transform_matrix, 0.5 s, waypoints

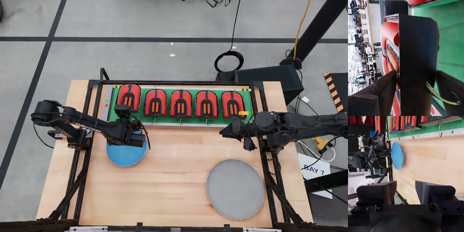R -4 -199 203, 1 86 -50, -1 -50 -86, 36. L 134 232 129, 91 -2 -40, -40 2 -91, 40. Camera -299 3 1034, 41 1 -91, 1 -100 0
right matrix: 1.000 -0.005 0.009 -0.004 -0.010 -0.503 0.864 -0.199 0.000 -0.864 -0.503 0.203; gripper: 0.036
left matrix: -0.031 -0.403 0.915 0.134 -0.999 0.024 -0.023 0.232 -0.012 -0.915 -0.404 0.129; gripper: 0.040

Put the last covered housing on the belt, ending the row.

right matrix: 1.000 -0.014 0.009 -0.003 -0.015 -0.507 0.862 -0.198 -0.007 -0.862 -0.507 0.203
left matrix: -0.026 -0.403 0.915 0.136 -1.000 0.016 -0.022 0.234 -0.006 -0.915 -0.403 0.101; gripper: 0.000
